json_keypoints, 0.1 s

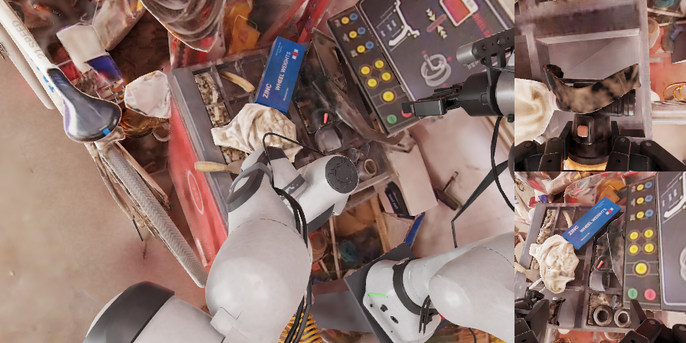R 349 -438 390, 48 1 -88, 0 -100 -1, 88. L 342 -242 38, 17 -12 -98, -97 13 -19, 43. Camera 209 153 929, 23 -35 -91, -45 -86 22
{"right": {"points": [291.6, -439.6, 495.3, 348.7, -383.9, 390.6, 348.8, -492.3, 389.0]}, "left": {"points": [322.0, -227.5, 155.7, 311.9, -237.7, 32.5, 373.1, -245.9, 44.2]}}

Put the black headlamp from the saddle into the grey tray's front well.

{"left": {"points": [328.1, -240.1, 136.0, 339.9, -253.9, 16.9, 361.7, -256.4, 21.4]}}
